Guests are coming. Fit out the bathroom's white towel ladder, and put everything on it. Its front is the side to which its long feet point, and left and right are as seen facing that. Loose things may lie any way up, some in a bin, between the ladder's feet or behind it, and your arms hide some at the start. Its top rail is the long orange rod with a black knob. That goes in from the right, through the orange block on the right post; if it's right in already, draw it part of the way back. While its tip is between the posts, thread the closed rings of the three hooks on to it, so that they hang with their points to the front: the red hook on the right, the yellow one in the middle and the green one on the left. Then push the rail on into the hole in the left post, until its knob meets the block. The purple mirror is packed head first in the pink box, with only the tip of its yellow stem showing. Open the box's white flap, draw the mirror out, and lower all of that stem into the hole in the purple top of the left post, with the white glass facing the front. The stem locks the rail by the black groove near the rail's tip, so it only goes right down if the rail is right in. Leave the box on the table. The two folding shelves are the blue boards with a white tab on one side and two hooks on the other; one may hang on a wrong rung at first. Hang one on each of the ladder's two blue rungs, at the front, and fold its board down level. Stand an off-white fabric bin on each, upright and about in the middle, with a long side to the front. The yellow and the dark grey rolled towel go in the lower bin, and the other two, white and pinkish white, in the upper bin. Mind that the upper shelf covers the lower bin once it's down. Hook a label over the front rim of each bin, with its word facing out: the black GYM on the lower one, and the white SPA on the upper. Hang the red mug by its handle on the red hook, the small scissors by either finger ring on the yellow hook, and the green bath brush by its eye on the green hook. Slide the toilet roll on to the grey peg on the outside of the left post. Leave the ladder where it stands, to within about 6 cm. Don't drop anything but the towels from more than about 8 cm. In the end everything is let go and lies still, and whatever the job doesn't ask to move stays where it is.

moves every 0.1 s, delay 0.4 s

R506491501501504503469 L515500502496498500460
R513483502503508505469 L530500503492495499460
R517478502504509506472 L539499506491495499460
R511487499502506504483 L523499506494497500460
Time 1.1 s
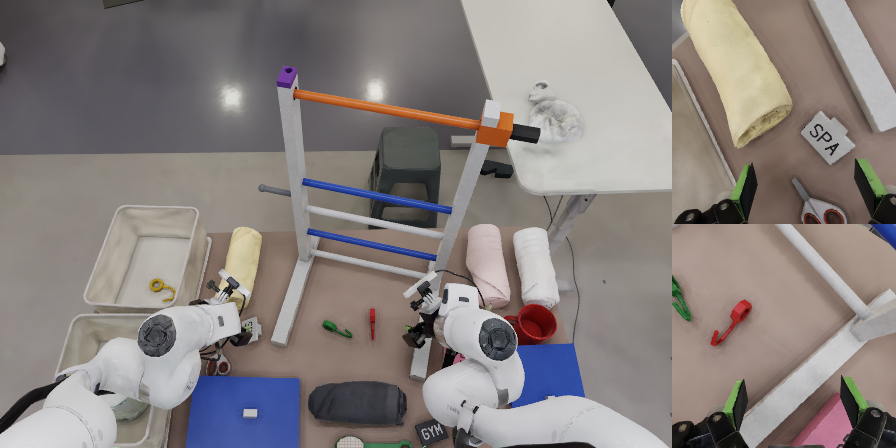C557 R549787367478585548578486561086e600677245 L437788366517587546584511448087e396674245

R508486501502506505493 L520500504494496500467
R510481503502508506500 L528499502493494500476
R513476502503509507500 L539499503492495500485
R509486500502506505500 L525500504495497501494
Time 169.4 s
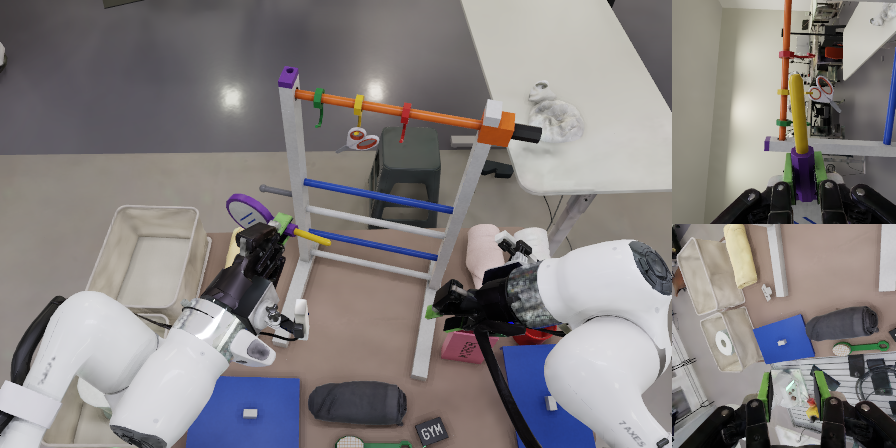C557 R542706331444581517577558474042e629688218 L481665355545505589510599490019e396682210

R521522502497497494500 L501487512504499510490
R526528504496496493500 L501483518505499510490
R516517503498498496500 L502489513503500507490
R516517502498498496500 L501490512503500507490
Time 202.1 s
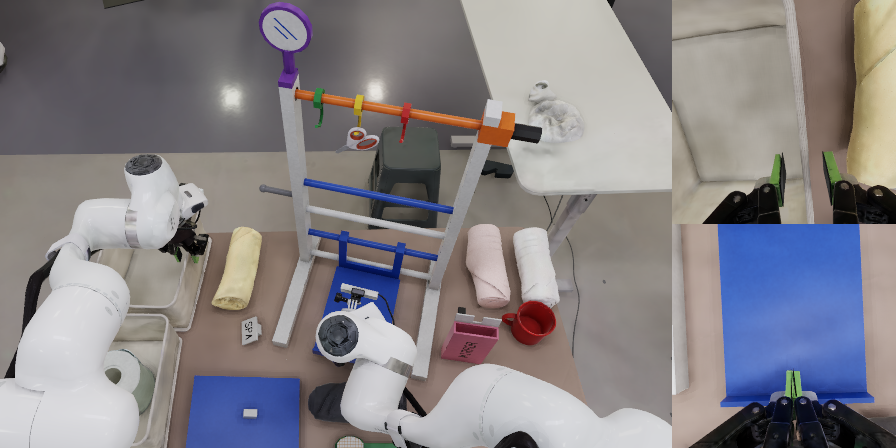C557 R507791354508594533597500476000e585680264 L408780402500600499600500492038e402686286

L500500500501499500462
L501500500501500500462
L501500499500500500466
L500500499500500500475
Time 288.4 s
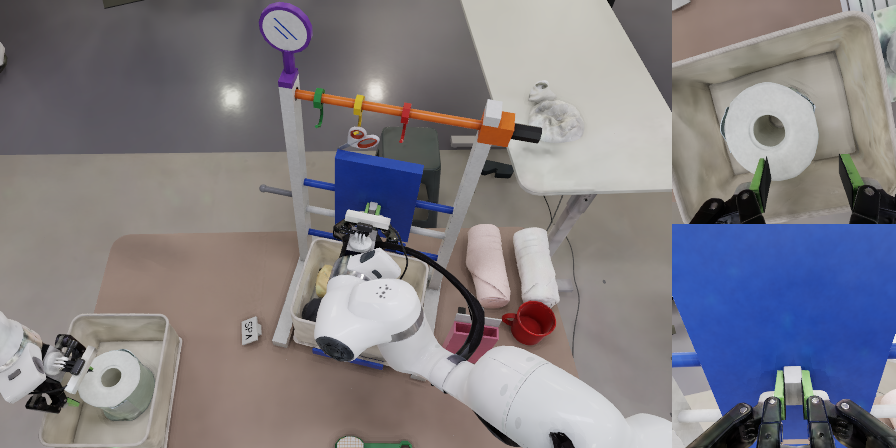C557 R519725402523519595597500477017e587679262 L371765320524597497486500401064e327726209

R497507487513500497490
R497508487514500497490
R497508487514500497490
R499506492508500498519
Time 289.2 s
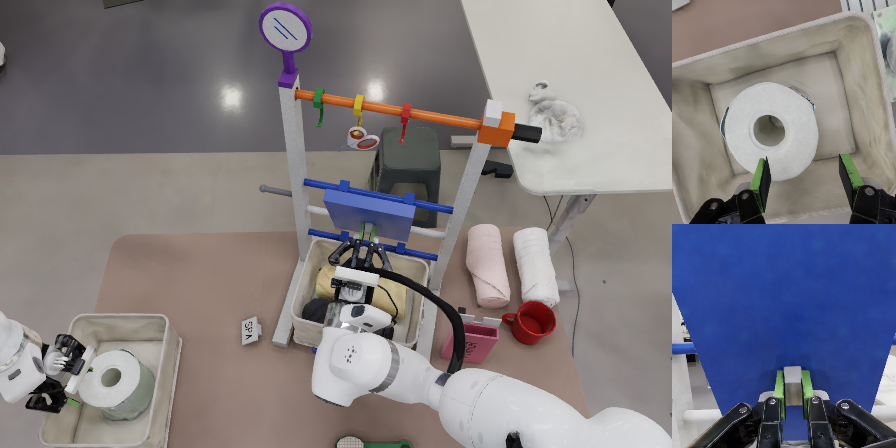C557 R517728393523481595597499477017e582680263 L371765320524597497486500401064e327726209

hold
hold
hold
hold
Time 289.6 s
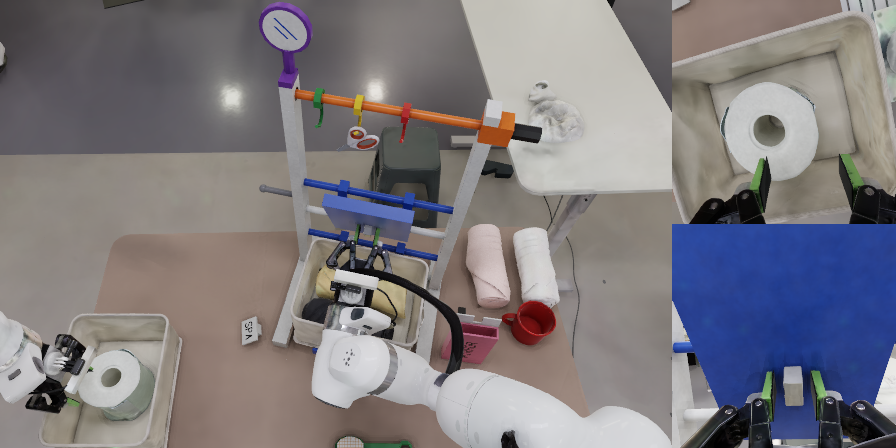C557 R517728392523479595597499477036e581681264 L371765320524597497486500401064e327726209

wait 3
R497503486
R493506471
R493506468
R490490475494502502464
R485477481488503504464
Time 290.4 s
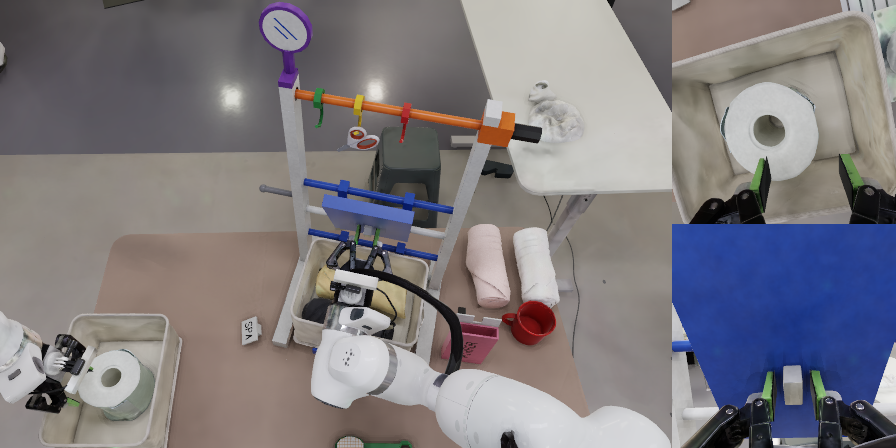C557 R516729392523479595597499476035e581680264 L371765320524597497486500401064e327726209

R478462482484504506467
R481462487483504506478
R483463493482503506488
R485461492482502505500
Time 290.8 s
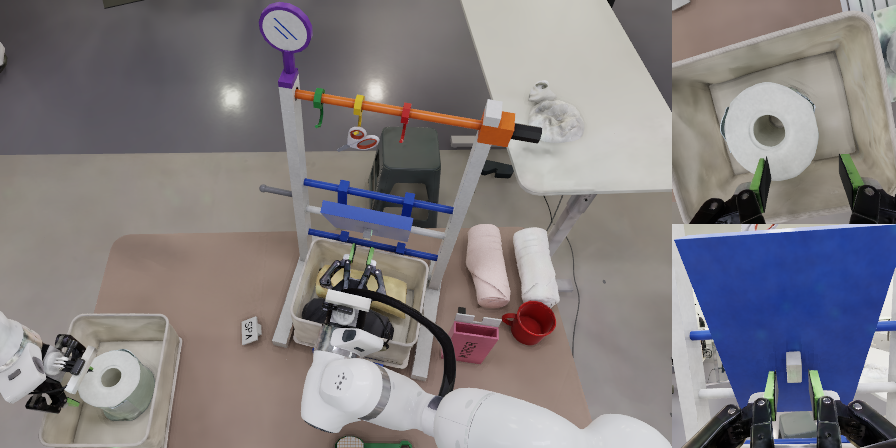C557 R512728381525485596597500474027e582679260 L371765320524597497486500401064e327726209

R490463492482502505500
R493465495482501505500
R498467501482500505500
R501469505482500506500
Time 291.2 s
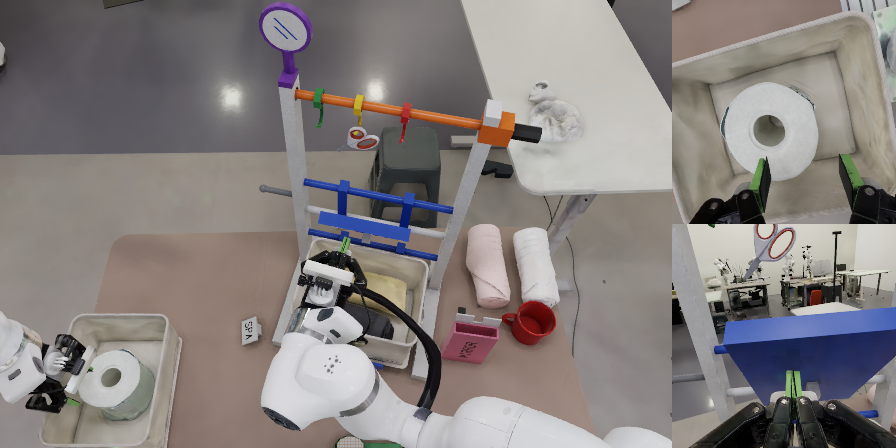C557 R504712375530511595595501469000e586678256 L371765320524597497486500401064e327726209

R506475511482499505500
R510478514482498505500
R516483518483497506500
R519486519483497506500
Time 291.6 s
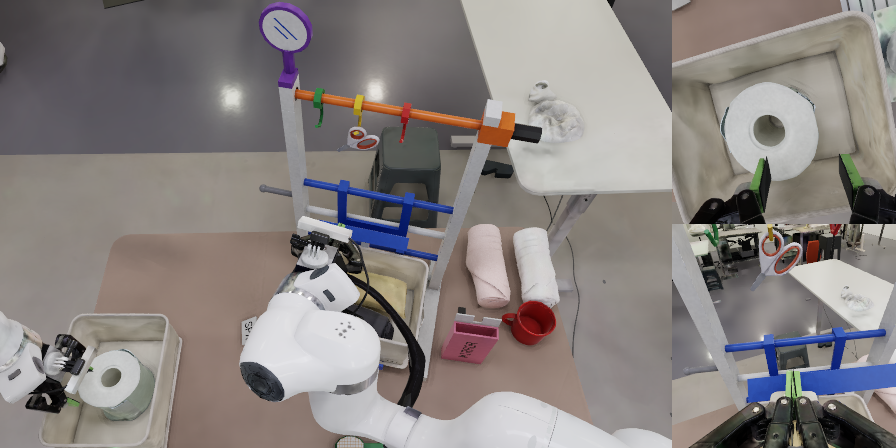C557 R502697373529538588595500468000e587678256 L371765320524597497486500401064e327726209

R522495520483496505500
R523500521482495505500
R517512523489497504500
R510520524496499502500
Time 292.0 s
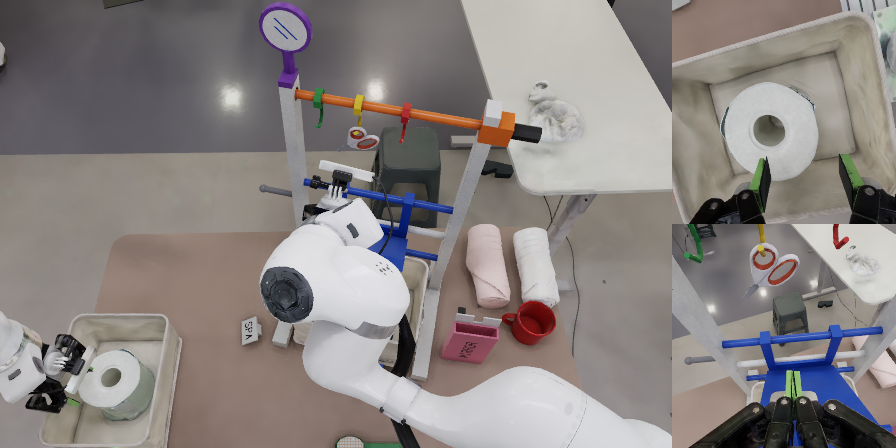C557 R508689379523562575596500471000e585679260 L371765320524597497486500401064e327726209

R502521516
R500518497498500501500
R497518480495500502500
R496516481496500501500
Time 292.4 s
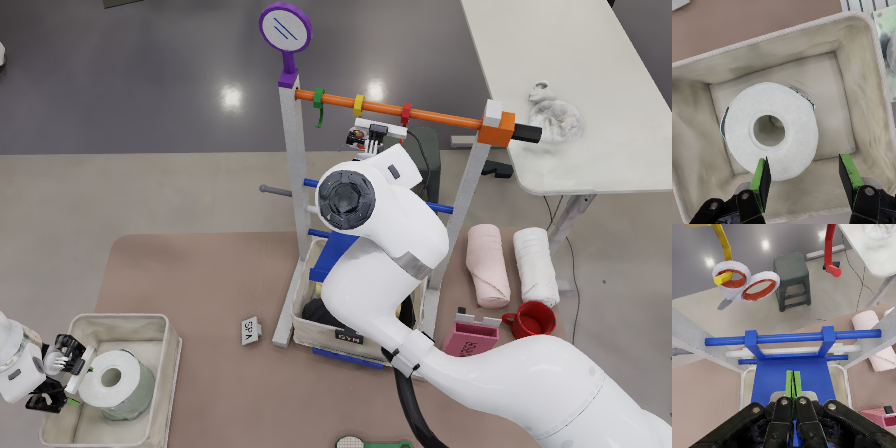C557 R516689387515577562597500476000e584680265 L371765320524597497486500401064e327726209

R498514482497500501500
R496516477495500502500
R495518471495501502500
R496518475495501502500
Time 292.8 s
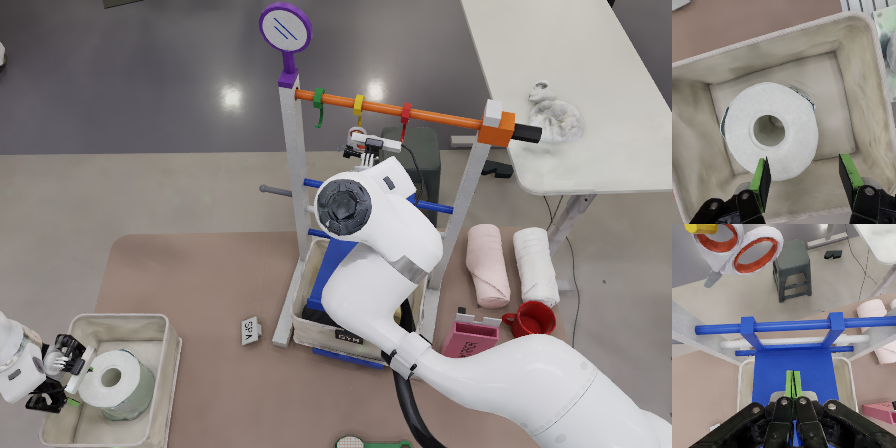C557 R515700386514580559597500477000e585680264 L371765320524597497486500401064e327726209

R496523477494500502500
R496523478495500502500
R496523479495500502500
R496526479495500502500
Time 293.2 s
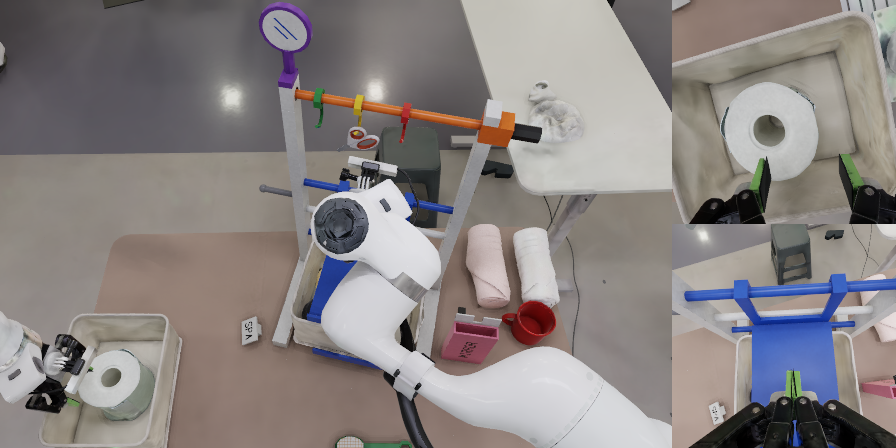C557 R512707376513584553597500476000e588679260 L371765320524597497486500401064e327726209

R497526482495500502500
R497527483495500502500
R497528484494500502500
R497528486495501502500
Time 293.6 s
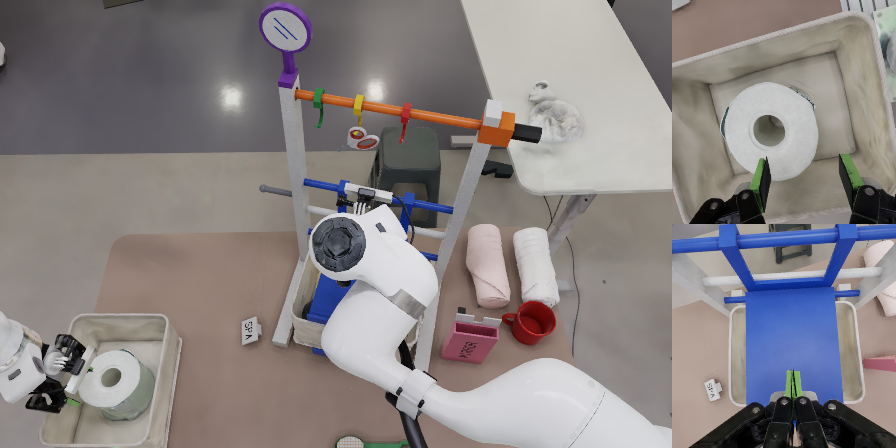C557 R510717366511589545597500476000e590678258 L371765320524597497486500401064e327726209

R497528488497501502500
R498525490
R499523493499500501500
R500518495
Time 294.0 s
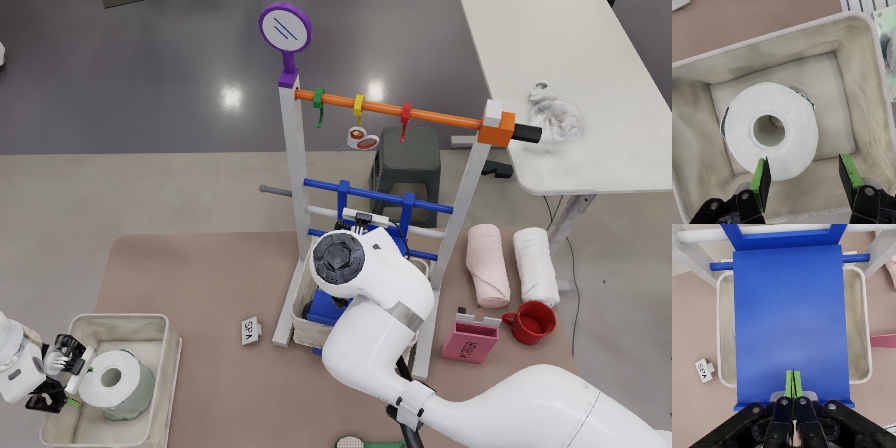C557 R508729359509593536597500476000e592677256 L371765320524597497486500401064e327726209

R501509497
R501508498
R501508499
R500510499
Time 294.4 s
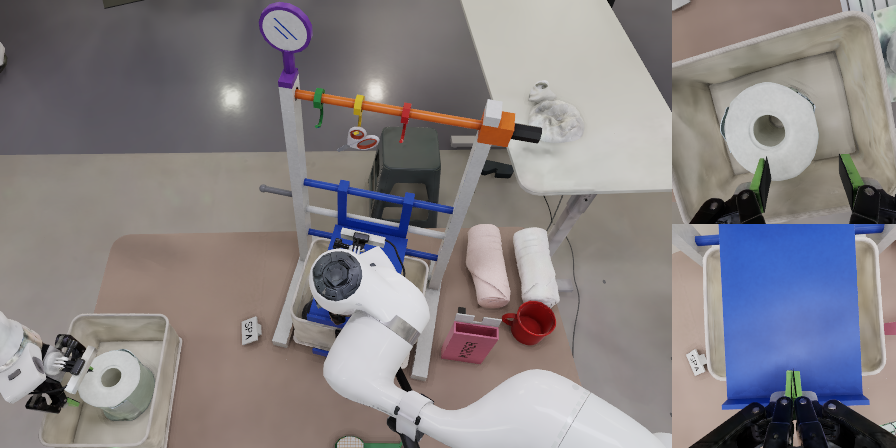C557 R507740355508594533597500476000e593677255 L371765320524597497486500401064e327726209

R500507500
R501506500
R501507500
R501507500
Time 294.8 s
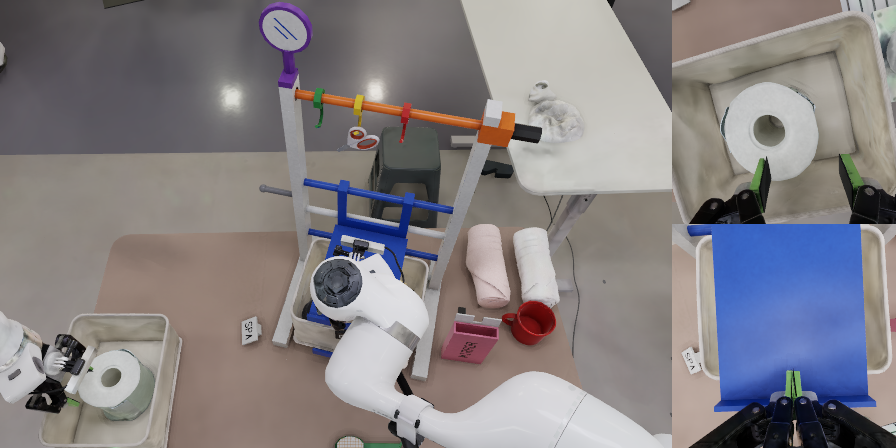C557 R507744354508594533597500476000e593677255 L371765320524597497486500401064e327726209

R501505501
R501502501
hold
hold
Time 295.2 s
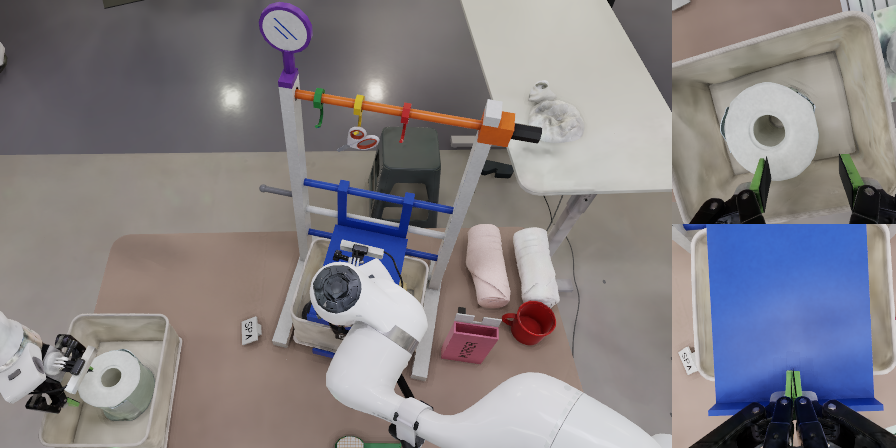C557 R507747354508594533597500476000e593677255 L371765320524597497486500401064e327726209

hold
hold
hold
R501503500
R501506500
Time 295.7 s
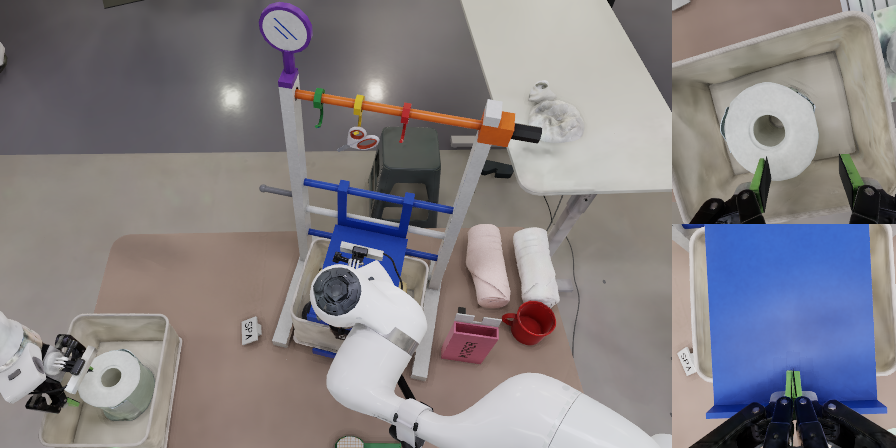C557 R507748354508594533597500476000e593677255 L371765320524597497486500401064e327726209

R500505500
R500504500
R500505500
R500505500
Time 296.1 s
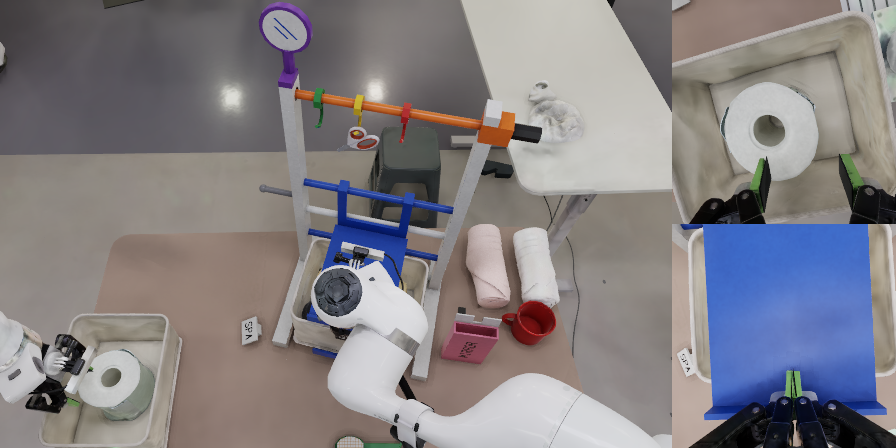C557 R507749354508594534597500476000e593677255 L371765320524597497486500401064e327726209

R500505501
R500507501499500500500
R500508501
R500500500
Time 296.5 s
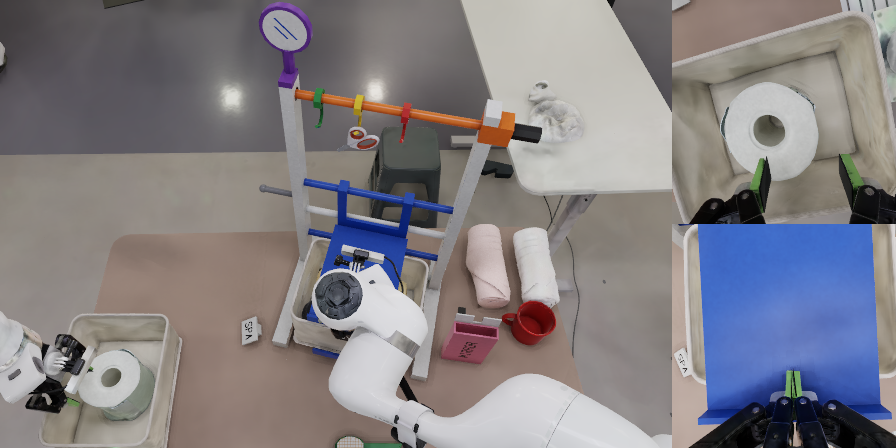C557 R507751354508594534597500476000e593677255 L371765320524597497486500401064e327726209

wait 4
R500485500 L502511500
R500470500 L504521499
R500466499 L505525500500499499500
R500484498 L505523500
L504522500
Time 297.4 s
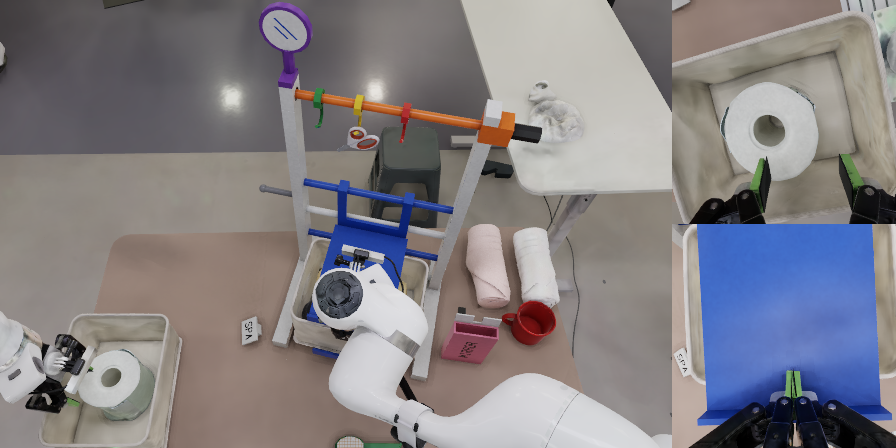C557 R507751354508594533597500476000e593677255 L371765320524597497486500401064e327726209

R499502501 L505521500e502500495
R499499501 L503512500e503498496
L501509500
L501510500
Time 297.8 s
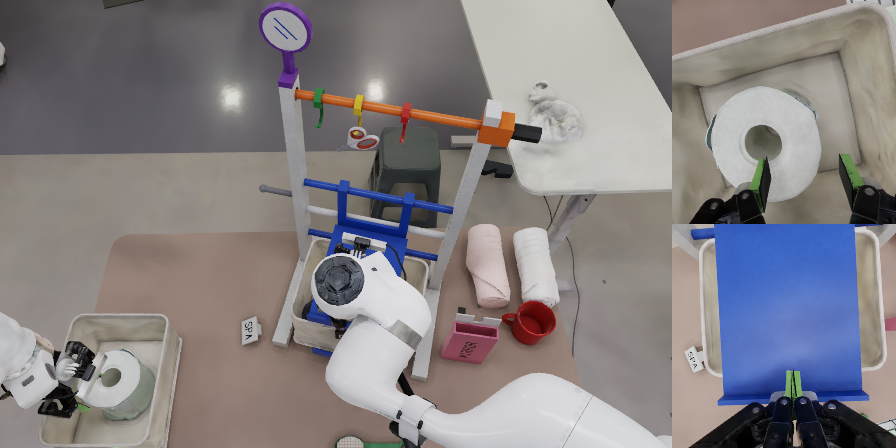C557 R508741354508594533597500476000e594677254 L373775319524597496487499401064e327728208

L503511500
L502509501
L501504501
L502505500
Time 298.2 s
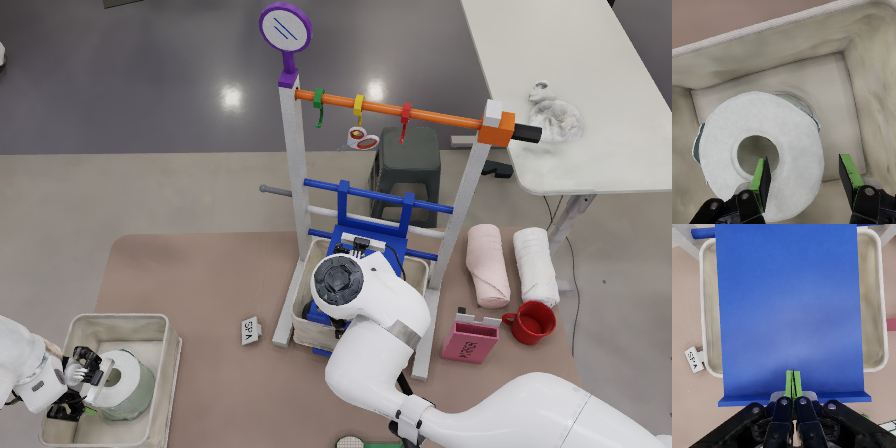C557 R507741354508594533597500476000e594677254 L374780319524597496487500401064e328728206

L502506500
L502508500
L501507501
L501504501
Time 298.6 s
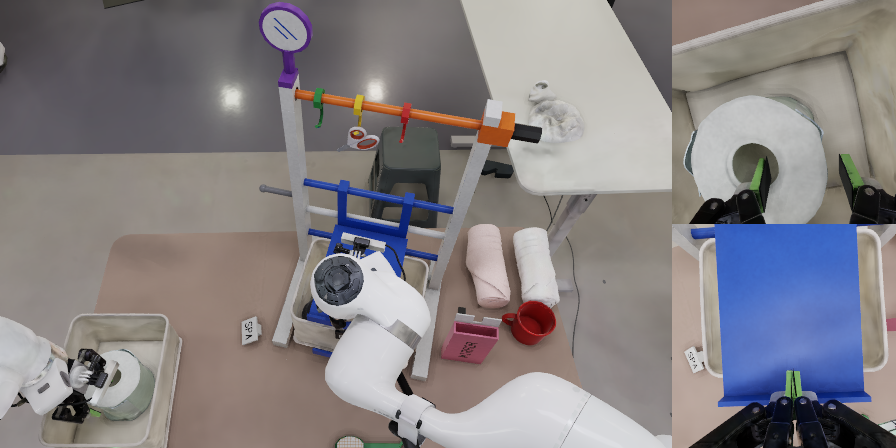C557 R507741354508594533597500476000e594677254 L375783319524597496487500401064e328728206

hold
L501500500500499500460
L501500500500499500460
L500500500500500500460
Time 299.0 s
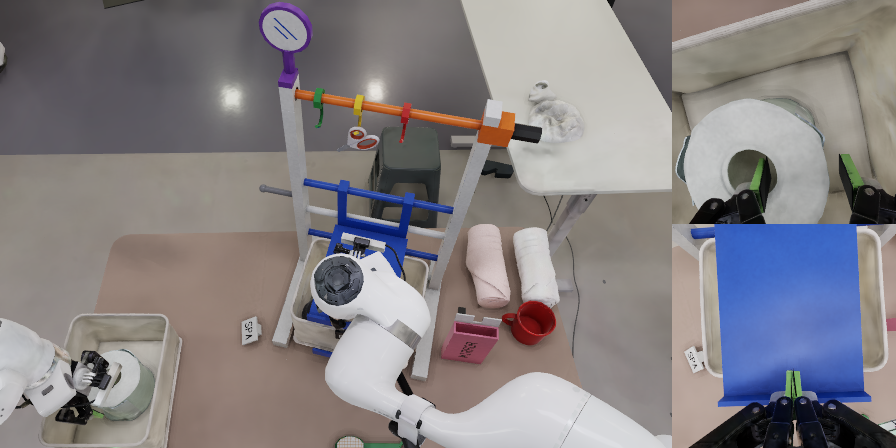C557 R507741354508594533597500476000e594677254 L376786319524597496487500401064e328729206

L500500500500500500460
L500500500500500500460
L500500500500500500464
L500500500500500500465
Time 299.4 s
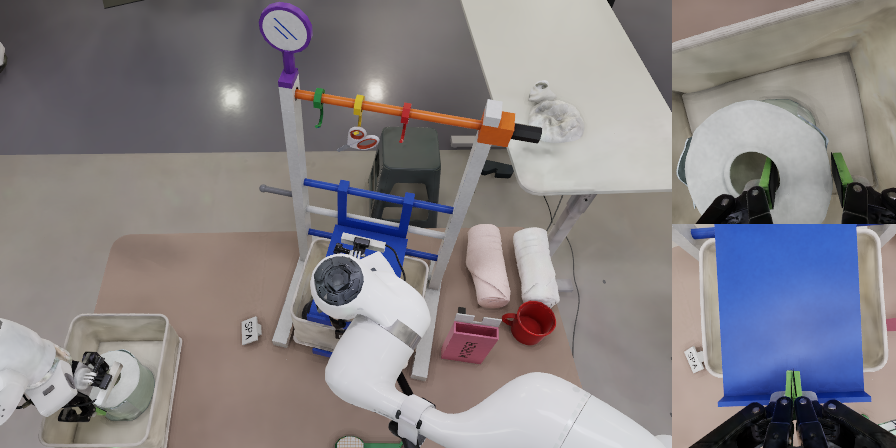C557 R507741354508594533597500476000e594677254 L376786319524597497488500401048e328729206

L500500500500500500465
hold
hold
hold
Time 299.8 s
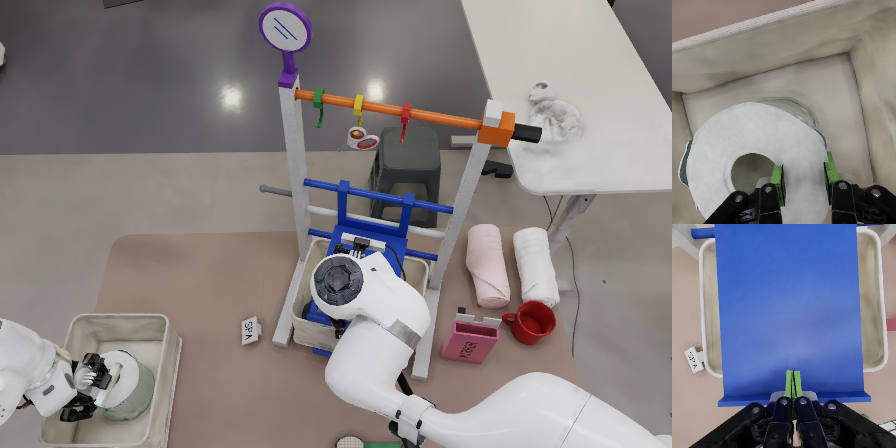C557 R507741354508594533597500476000e594677254 L376786319524597497487500401035e328729206

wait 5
L500485500
L500469500
L500457504499497500490
L501457507497494500490
L504459514495489499490
L505458519493485498490e511459523
L507457523493484497490e514457525
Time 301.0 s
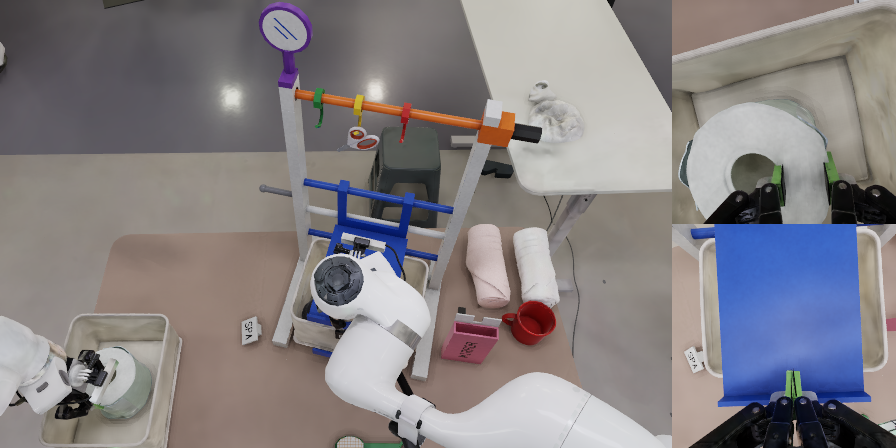C557 R507741354508594533597500476000e594677254 L376778319524597497489500401035e328727207

L509457524492484496490
L516458526492485495490
L520461528492486493490
L526464534492486492490
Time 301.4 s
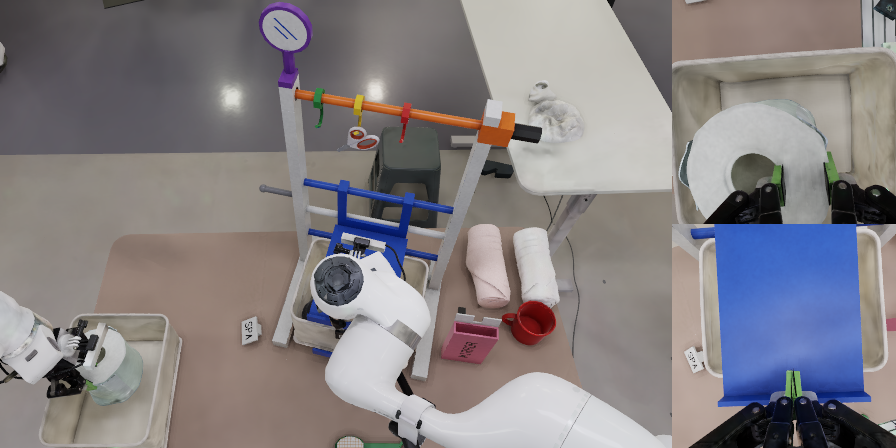C557 R507741354508594533597500476000e594677254 L377761325528596494507492401035e330716215

L528467536492486491490
L525476534494489491490
L522483530495492491490
L519486527495493491490e511488524
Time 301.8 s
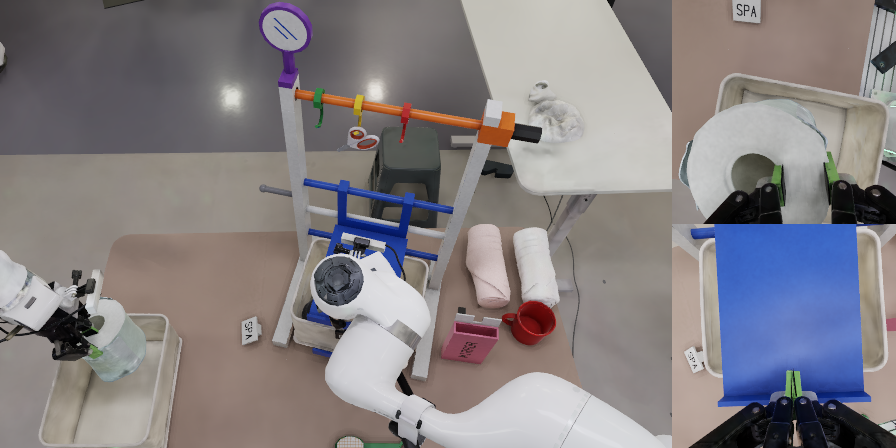C557 R507741354508594533597500476000e594677254 L384745336537592491529479407035e335703228

L511490518498496495490e510490515
L513491520498496495490
L516491525497494492490
L520491533495493490490
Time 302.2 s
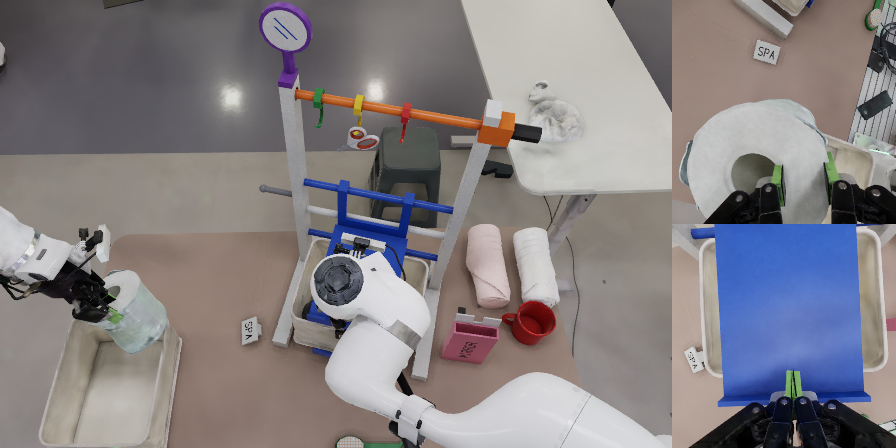C557 R507741354508594533597500476000e594677254 L394736349551586489539466415035e339697241

L514494521497497495490
L512493520498497494490
L512493525497495491490
L517493534496495489490
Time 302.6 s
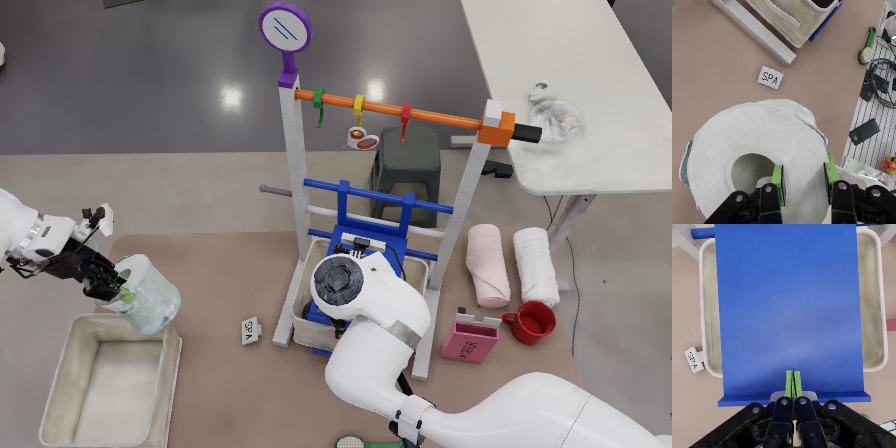C557 R507741354508594533597500476000e594677254 L398733356559580489542459419035e341694247

L520494535496496489490
L517492535496495488490
L512494531497496489490
L513494531497497488490
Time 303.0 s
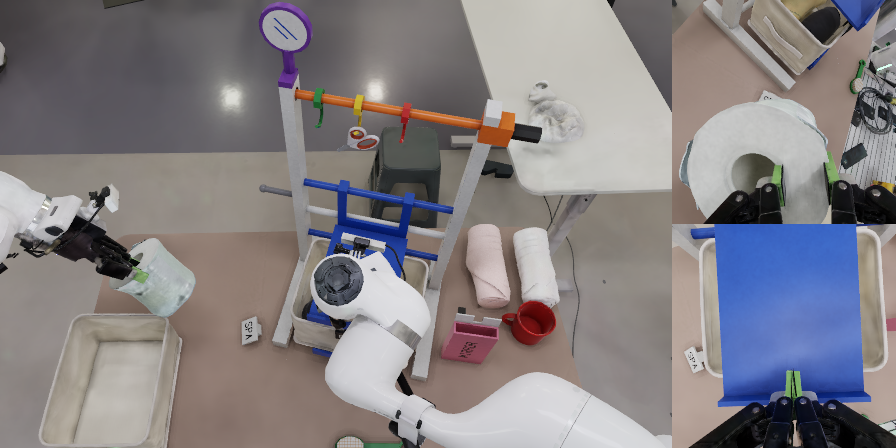C557 R507741354508594533597500476000e594677254 L405731368569571489541448425035e342695258

L514493533496496487490
L511494530496496489490
L510495531497497489490
L511491533497497487490
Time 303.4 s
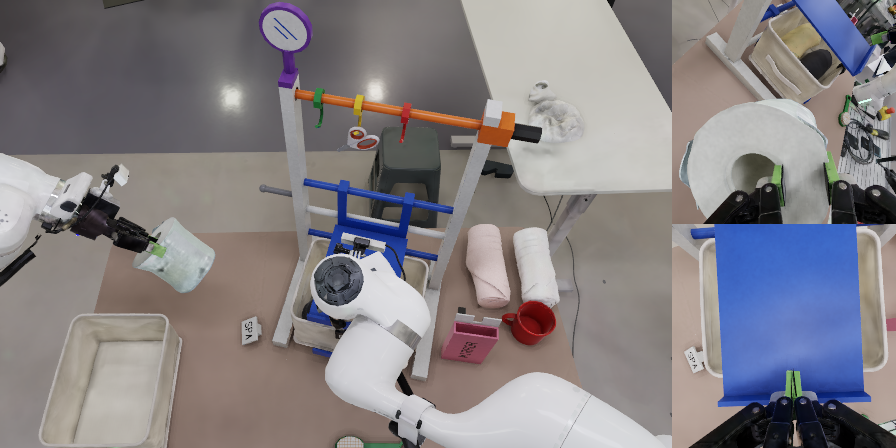C557 R507741354508594533597500476000e594677254 L411731379579560489537438430035e341699269

L510494528497497488490
L509496528497497488490
L508492531497497486490
L506492526497498489490
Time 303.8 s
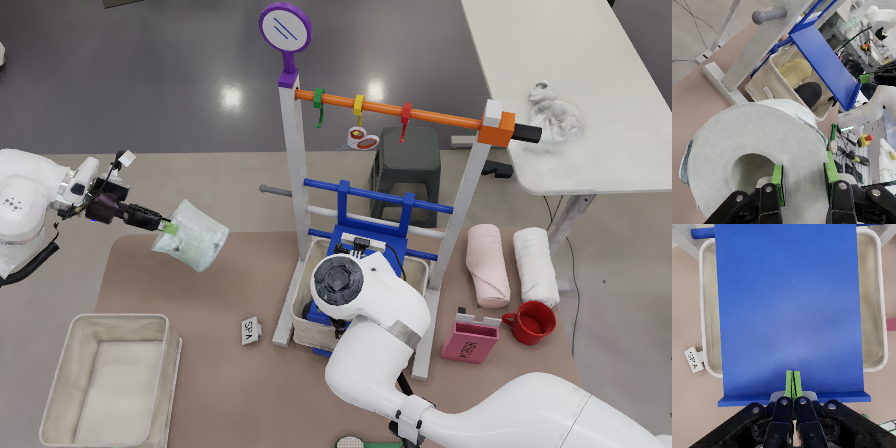C557 R507741354508594533597500476000e594677254 L417729393590543490528427437035e340708282

L508496528497498488490
L506491530497497486490
L503492524498497489490
L506496526497498488490
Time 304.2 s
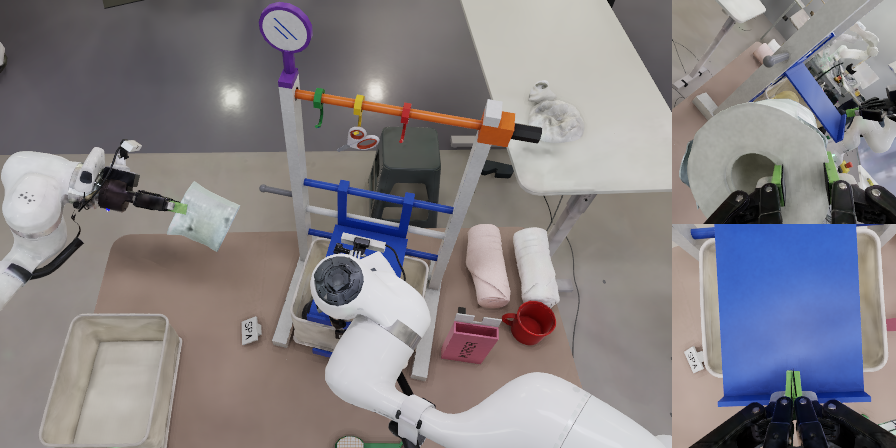C557 R507741354508594533597500476000e594677254 L421729405596525491515420443035e341718292

L506489530497496486490
L503492523498497489490
L512497516498498491490
L516489513498498491490
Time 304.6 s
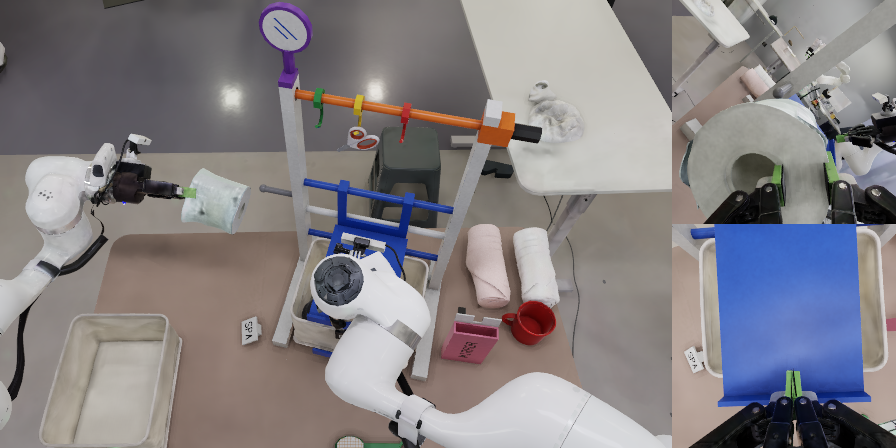C557 R507741354508594533597500476000e594677254 L424730415599509492504415447035e343728301

L526491508499498493490
L531496499501499497490
L527492493
L520492492
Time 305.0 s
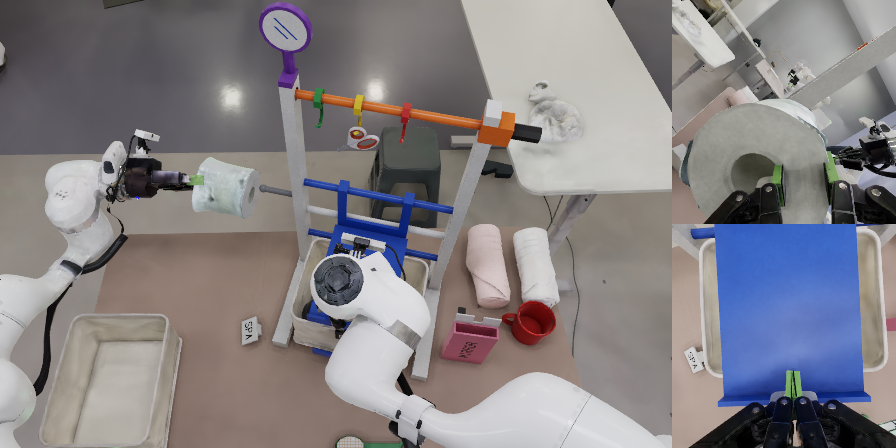C557 R507741354508594533597500476000e594677254 L427729423600494495492413451035e347736308

L514495496
L512496498
L510495498
L511496498
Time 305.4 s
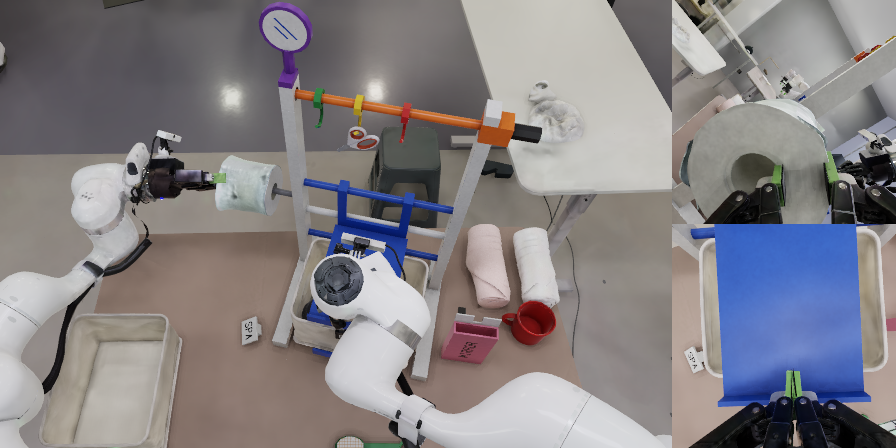C557 R507741354508594533597500476000e594677254 L441728423599488495487413452035e349737309

L508496499
L503495500
L502495500
L503497500
